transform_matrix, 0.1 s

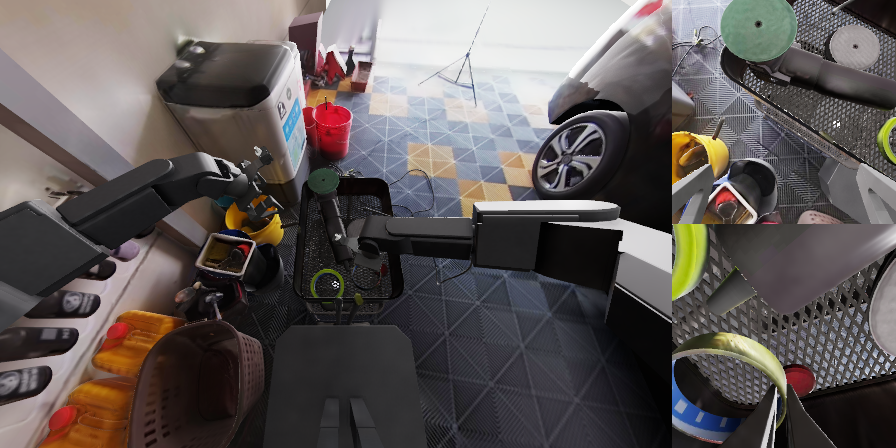R 431 -71 60, -5 -8 -100, 93 -36 -2, 6. L 557 199 213, 32 -47 -82, -84 -54 -1, 99. Base. Camera 218 25 656, 50 1 -87, 0 -100 -1
right matrix: 0.361 0.931 -0.052 0.431 0.927 -0.365 -0.083 -0.071 -0.096 -0.018 -0.995 0.060; gripper: 0.006
left matrix: 0.444 -0.839 0.316 0.557 -0.691 -0.545 -0.475 0.199 0.570 -0.008 -0.821 0.213; gripper: 0.099
base: 0.000 0.000 0.000

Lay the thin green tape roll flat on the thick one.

right matrix: 0.347 0.938 -0.018 0.435 0.938 -0.347 -0.013 -0.062 -0.019 -0.012 -1.000 0.088; gripper: 0.001
left matrix: 0.444 -0.839 0.315 0.557 -0.691 -0.545 -0.475 0.199 0.570 -0.007 -0.821 0.213; gripper: 0.100
